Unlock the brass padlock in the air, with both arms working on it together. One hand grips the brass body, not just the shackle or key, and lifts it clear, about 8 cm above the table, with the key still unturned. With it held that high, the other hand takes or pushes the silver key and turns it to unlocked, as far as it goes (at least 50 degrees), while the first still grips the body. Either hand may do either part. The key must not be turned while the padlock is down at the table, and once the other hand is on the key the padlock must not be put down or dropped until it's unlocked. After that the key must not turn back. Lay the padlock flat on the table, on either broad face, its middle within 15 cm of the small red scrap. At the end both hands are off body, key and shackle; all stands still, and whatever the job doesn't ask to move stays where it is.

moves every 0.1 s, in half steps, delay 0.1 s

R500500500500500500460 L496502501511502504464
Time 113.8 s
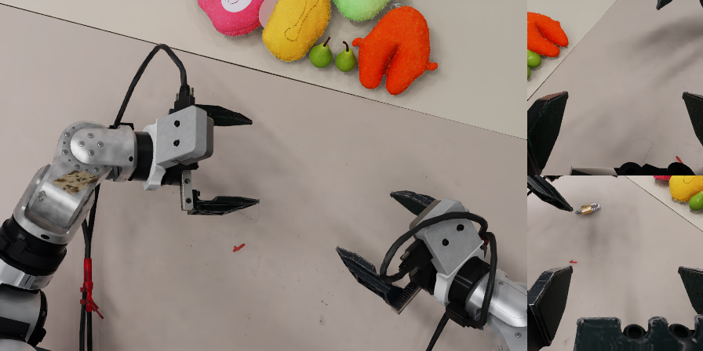C577 R527683283432549554569518571082e566675219 L500685300592540505508494401082e437676259

R500500500500500500460 L492504502523504509464
R500500500500500500460 L484504504540508515478
R500500500500500500473 L481506506552510519500
R500500500500500500486 L479506507558514522500
L479504507560518521500
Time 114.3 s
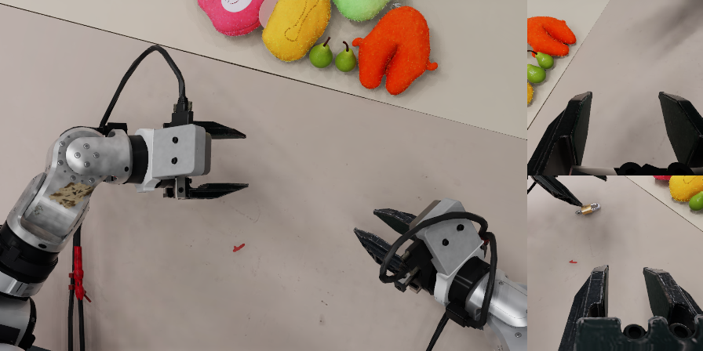C577 R527683283432549554569518571024e566675219 L497687300588546511503517402046e434676258

L479504507560520521500
L479504507560522521500
L477506507558522522500
L477506507558524522500
L477506507556526520500
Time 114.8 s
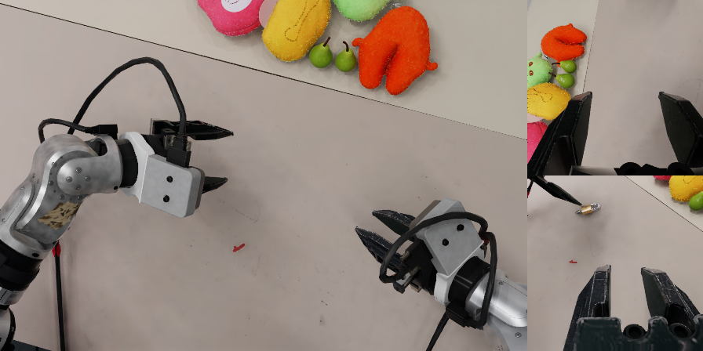C577 R527683283432549554569518571023e566675219 L493688302583553520483556419046e430674255

L477508505554530523500
L475508506550532523500
L475508506549532526500
L475506506549534526500
L475508506547536526500
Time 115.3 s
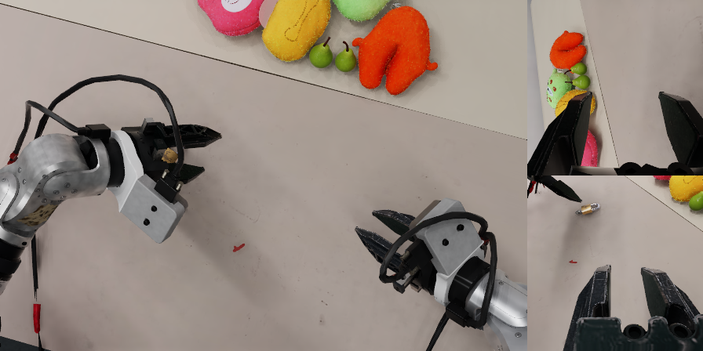C577 R527683283432549554569518571023e566675219 L488690303578558523457577453046e428670256

L473508506544538529500
L473510506540538532500
L470512505537538535500
L470512505535538535500
L468512505529538538500
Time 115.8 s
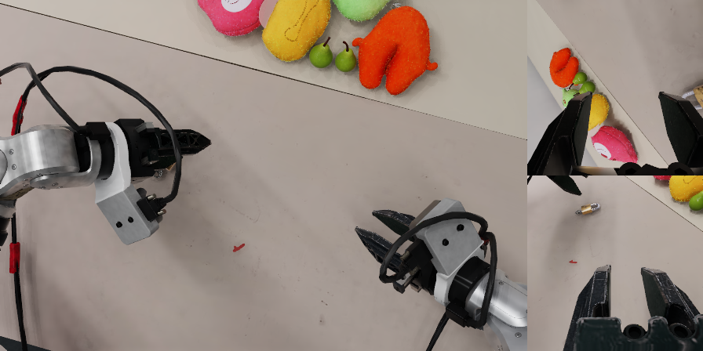C577 R527683283432549554569518571023e566675219 L483692305571567521432573495046e428666261

L468512505528538541500
L468514505523538546500
L468516505521536548500
L468516505515534550500
L468518503512532553500
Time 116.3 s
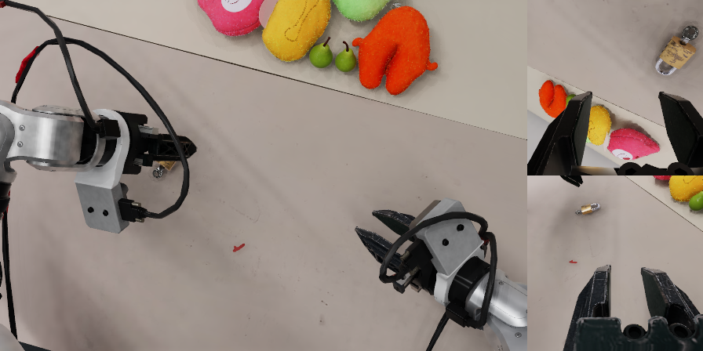C577 R527683283432549554569518571023e566675219 L478693306552583518417546530046e431660267

L468518503507530556500
L467520501503526559500e527454531
L470518503499518551500e527454527
L469520501498512546500
L477516499497506531500
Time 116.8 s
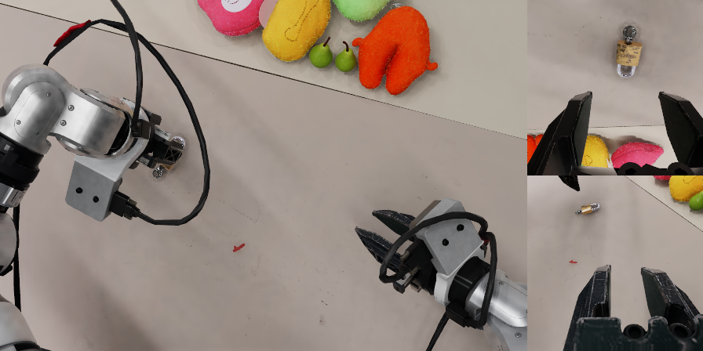C577 R527683283432549554569518571023e566675219 L473696307520597515415509551046e437652274

L487510499497504523500
L494502499496500511500
hold
L500496502
L502494502
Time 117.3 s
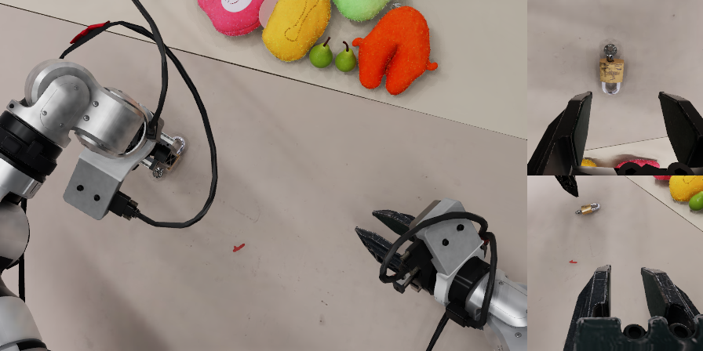C577 R527683283432549554569518571023e566675219 L470699307507599513415499553046e440650276

L502494502
L502496502
L500496502
hold
hold
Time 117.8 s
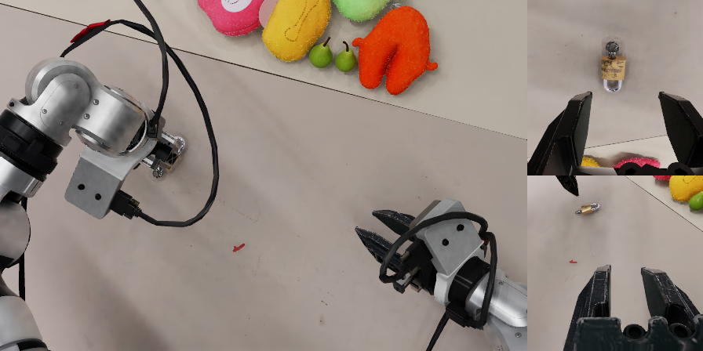C577 R527683283432549554569518571023e566675219 L471698307507599513415500553046e441650276

hold
hold
L507520503502504500500
L513536501502508500500
L509534504504506501500
L506528507
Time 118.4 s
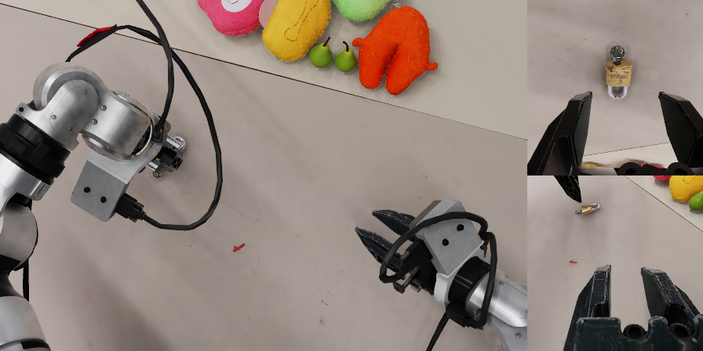C577 R527683283432549554569518571023e566675219 L472702306508599513416500555046e441652276

L505526505e502498502
L507528505502502500500e502494502
L501526504
L500526500
L502516502
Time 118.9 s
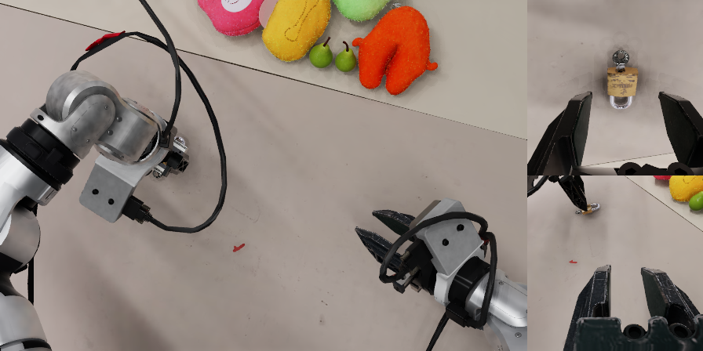C577 R527683283432549554569518571023e566675219 L473706307509599514417500556046e442653276

L502516500500502502492
L502520500500502502492
L500518500e502492502
L498514502e503490503
L498510500
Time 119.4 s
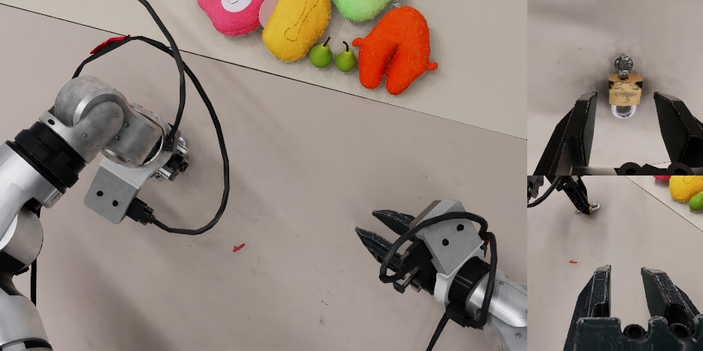C577 R527683283432549554569518571023e566675219 L473709308508599514417499556039e442654276

L501510496
L502506500
L502504498498500500461
L500504498498500500461
L500504498500500500477
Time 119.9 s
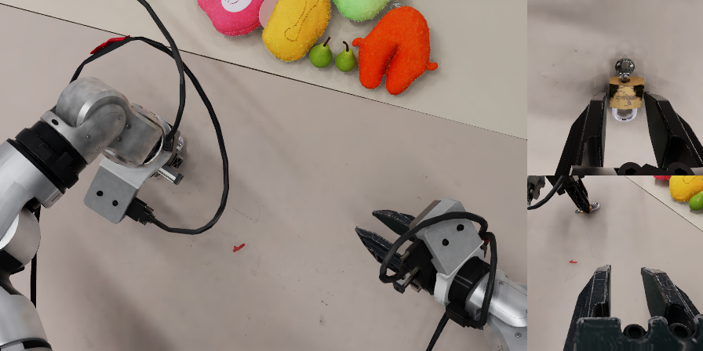C577 R527683283432549554569518571023e566675219 L473710308508599514417499556024e442653276

L502504498500502500477
L500504498500502500477
L500504498
hold
hold
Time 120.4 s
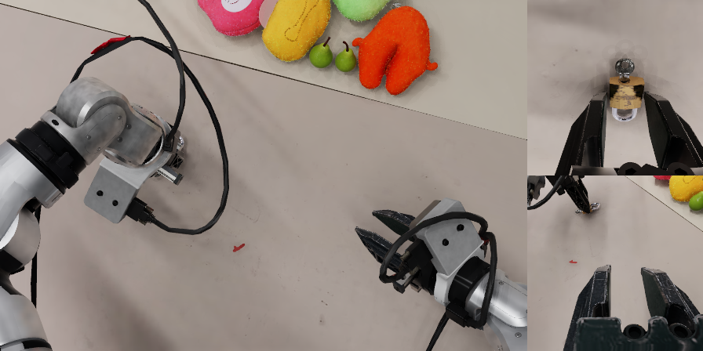C577 R527683283432549554569518571023e566675219 L473710308509599514418499557024e442653276

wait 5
R500500502504500501500 L505488497500494492490
R501500504507502505500 L510472498500490484490
R501502506514504507500 L523458495501482467490
R502502508516506509500 L537450500506476454490
R504500509520506508500 L545454498506472447490
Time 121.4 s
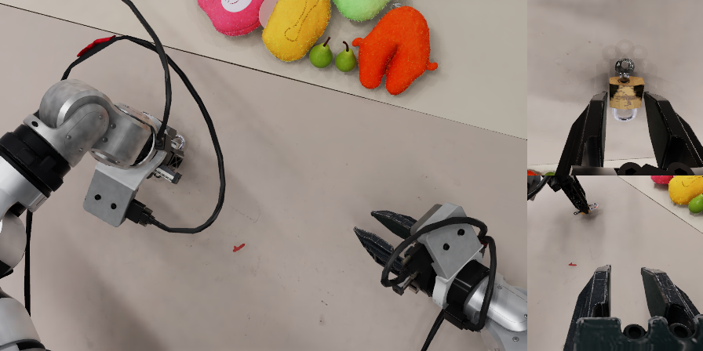C577 R527684284431544557569517570023e565677217 L475707307518597515414508551024e439653274

R507498511523506509500 L555456500508472445490
R508498508523506509500 L560456503509470442490
R508498508523506509500 L562456502509470442490
R508498508520504508500 L566452503509470442490
R506500507520504508500 L564454504509470442490
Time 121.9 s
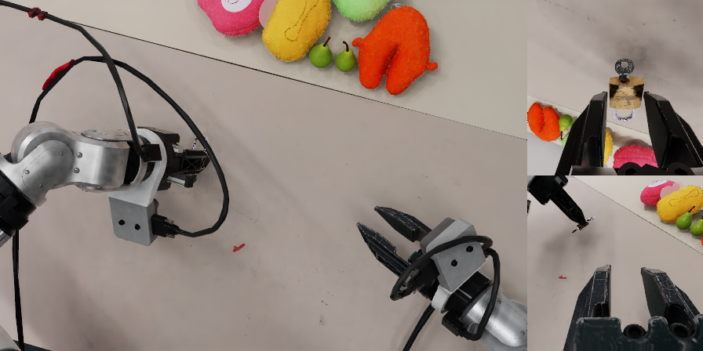C577 R528685285431530566571513569023e560682211 L485702305548584526414540532024e430657267

R503502505520504508500 L564456504510470444490
R501504504521504510500 L564456504510470444490
R501504504521504510500 L567454507512468444490
R501504504518504508500 L561460507512468446490
R499502506518504508500 L561458507512468446490
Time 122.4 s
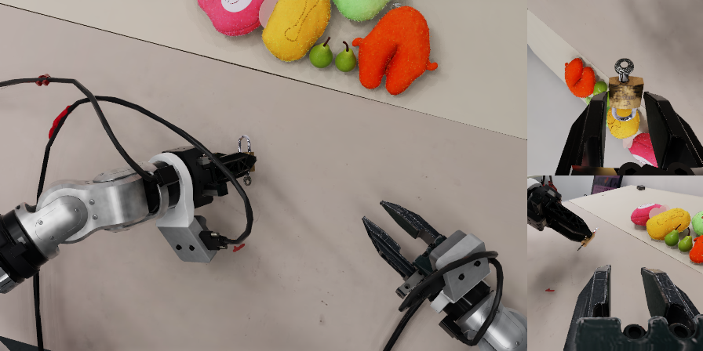C577 R530686287432515572574508567023e555686208 L499696303570559541431571515024e429667261

R497502507518504508500 L559460505513468448490
R495502505521504510500 L558460503513468448490
R493502506521502510500 L552464503511468450490
R490502509519502510500 L553466498511470450490
R488500509518502508500 L547470500511470450490
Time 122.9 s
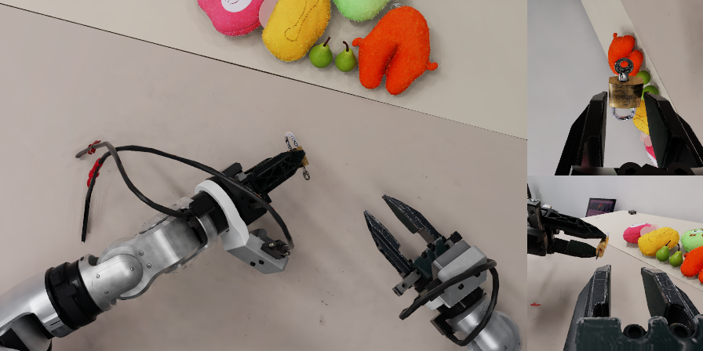C577 R530687289435499576576505565023e549689209 L513690303575526561462592506024e439682253

R484498512516502507500 L536476498509474459490
R483496514513500505500 L530480495509478465490
R482496512507498503500 L521484495507486476490
R481498508 L517488494504490483490e527508492
R484498504 L509490494504496491490
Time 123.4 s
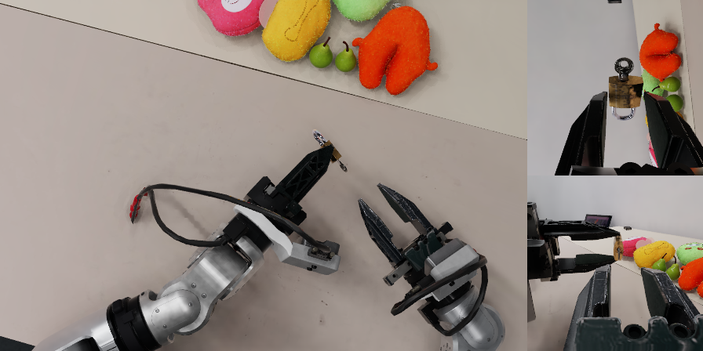C577 R529687292438490577578502563023e545691212 L520686304566504575488599506024e451689247

R488498501 L508492492
R490496500 L508492492
R490496500 L508492492
R490496500 L508490490
R490496500 L508490490
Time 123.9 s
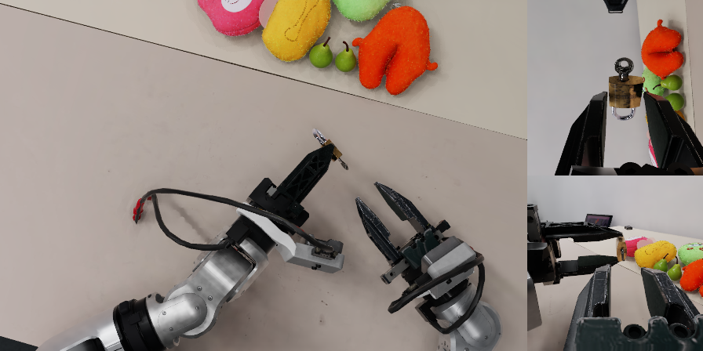C577 R528687293437490577577502563023e545691212 L520686304565502576489599506024e452689247

R492496500 L506490492
R494496499 L503494495
R496498499 L502496498
hold
hold
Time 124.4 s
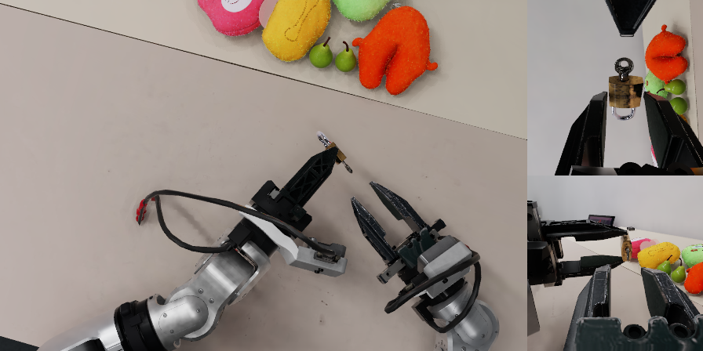C577 R527686293436489576577502564023e545691213 L521685303566501575491599507024e452689247

hold
R496498511500500502492
R493496522498500502492
R491498525
R492504518
R491504514
